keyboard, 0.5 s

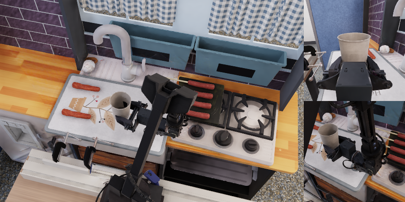R -72 815 496, -92 5 38, 38 2 92, 52. Camera 878, 1 84 55, 100 -1 0

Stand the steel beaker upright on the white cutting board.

> d7 f23 w4 k2 e3 l6 x5
